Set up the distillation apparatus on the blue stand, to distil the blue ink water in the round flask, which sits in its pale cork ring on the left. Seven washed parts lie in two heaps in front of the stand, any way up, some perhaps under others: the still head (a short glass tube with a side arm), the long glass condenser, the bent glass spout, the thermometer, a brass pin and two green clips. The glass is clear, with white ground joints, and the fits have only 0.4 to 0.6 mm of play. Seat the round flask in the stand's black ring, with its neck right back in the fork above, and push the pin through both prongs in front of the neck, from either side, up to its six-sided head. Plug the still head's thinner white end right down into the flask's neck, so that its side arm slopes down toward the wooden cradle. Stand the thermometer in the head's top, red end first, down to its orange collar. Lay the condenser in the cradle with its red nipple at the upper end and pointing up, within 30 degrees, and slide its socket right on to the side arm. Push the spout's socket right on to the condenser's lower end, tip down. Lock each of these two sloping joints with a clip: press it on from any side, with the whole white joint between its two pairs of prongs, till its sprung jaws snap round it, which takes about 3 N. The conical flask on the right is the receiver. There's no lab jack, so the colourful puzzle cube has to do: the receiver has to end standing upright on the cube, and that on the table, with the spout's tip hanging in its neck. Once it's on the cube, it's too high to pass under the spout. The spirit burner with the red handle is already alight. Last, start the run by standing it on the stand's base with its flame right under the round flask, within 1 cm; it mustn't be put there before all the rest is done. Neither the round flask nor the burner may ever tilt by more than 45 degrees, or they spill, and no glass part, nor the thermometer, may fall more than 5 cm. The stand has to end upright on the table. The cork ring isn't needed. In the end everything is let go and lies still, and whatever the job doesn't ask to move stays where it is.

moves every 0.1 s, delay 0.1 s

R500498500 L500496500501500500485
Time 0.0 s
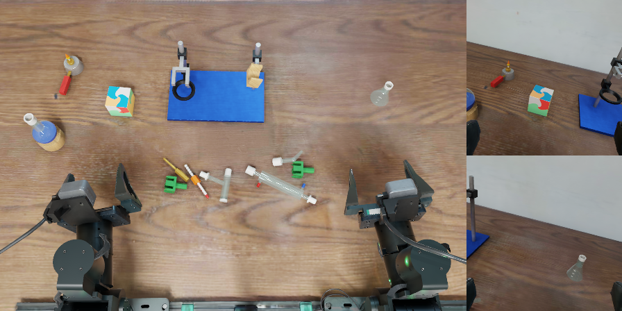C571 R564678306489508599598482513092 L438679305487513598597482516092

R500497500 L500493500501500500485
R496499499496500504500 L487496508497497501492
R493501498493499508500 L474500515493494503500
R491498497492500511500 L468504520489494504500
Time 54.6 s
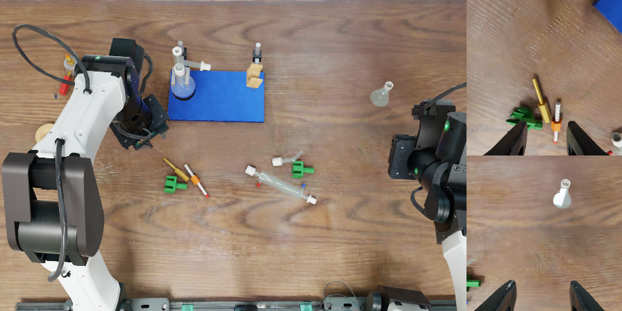C571 R578676317502574567600502494037 L460706329519598492581489558029

R507513491496493500500 L507508490487489498500
R496511493496493501500 L508509488485487498500
R493510494497494502500 L507513485485488499500
R494509494497496502500 L507514484487490499500
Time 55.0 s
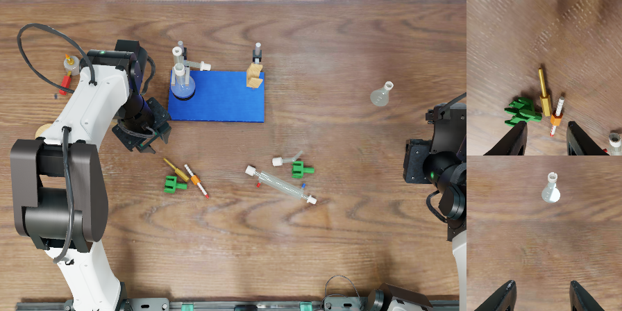C571 R582677316502575566600500497037 L461709326521596482574496567029

R495508494497497502500 L506513484489493499500
R496508494497497502500 L505512483490495499500
R497507495498498501500 L504511484491496499500
R498505497 L504510487493497500500
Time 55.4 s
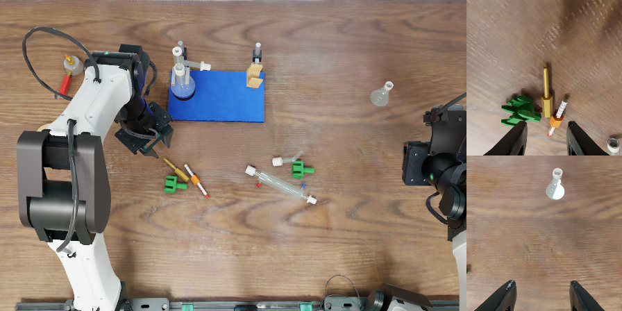C571 R582678315500576565600501499037 L462711325523595477570500571029

R498503498 L505511490495498500500
L505511492496498500500
L505512493496498499500
L505512493496499499500
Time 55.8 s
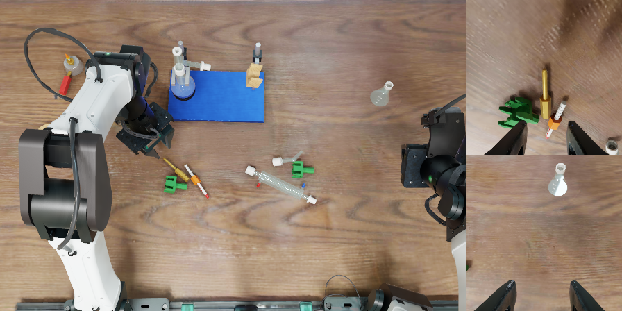C571 R581680315499577564600502500037 L462712325524594477569500572029

L505511491496499499500
L504509490496499500500
L504507489495499500500
L504507488495499500500
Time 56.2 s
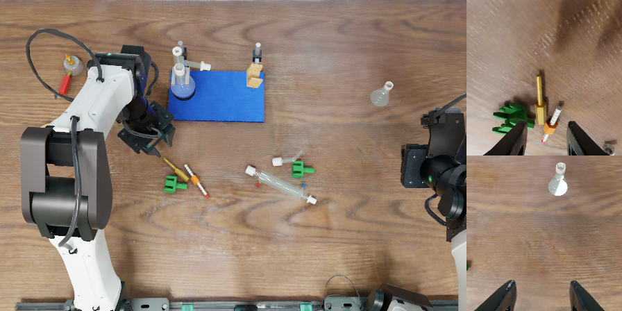C571 R581680315499577564600502500037 L463713326524595478569499573029

L504507488495499500500
L503507488495499500500
L503506491496500500500
L502504494
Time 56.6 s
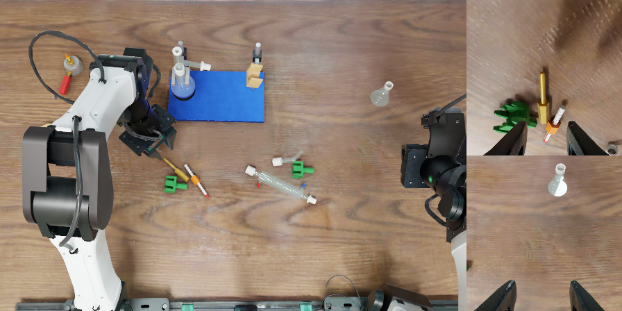C571 R581679314499577564600501500037 L463714324524594476568501573029

L501502497
hold
hold
hold
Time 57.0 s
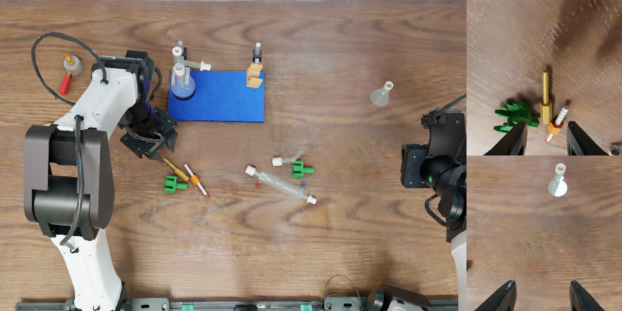C571 R581679314499577564600501500037 L464715324524594475568502573029

L498497500501500501492
L496493499502500502492
L497480484502500502500
L499467470503500503500
L504461469507500504500
